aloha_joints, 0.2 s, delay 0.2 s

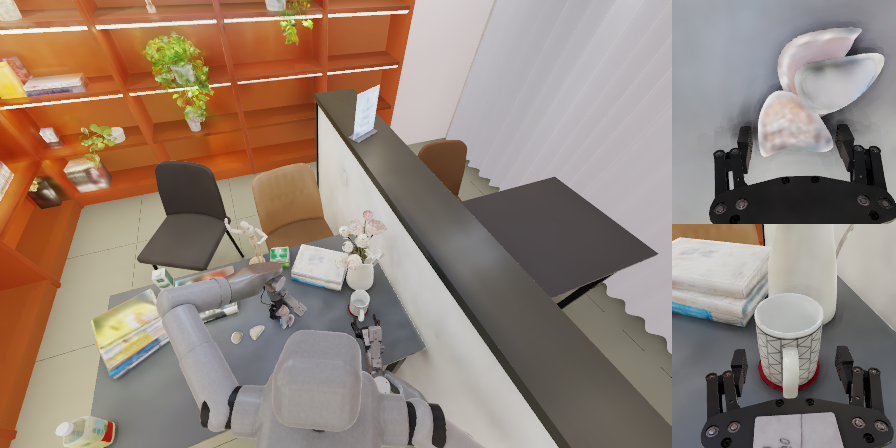R joints -20 49 -45 -132 22 -2 -48, 351 -129 123, 97 17 -16, 17 -98 1, 69. L joints -99 42 127 -93 -18 19 -57, 411 224 17, 0 0 -100, -91 42 0, 66. Camera -97 -16 1176, 66 2 -75, 7 -100 3
[-1.732, 0.725, 2.218, -1.630, -0.307, 0.329, -1.003, 0.94, -0.342, 0.855, -0.788, -2.298, 0.384, -0.034, -0.842, 0.98]

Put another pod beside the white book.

[-1.729, 0.723, 2.219, -1.629, -0.306, 0.327, -1.002, 0.89, -0.342, 0.855, -0.788, -2.298, 0.384, -0.034, -0.842, 1.00]
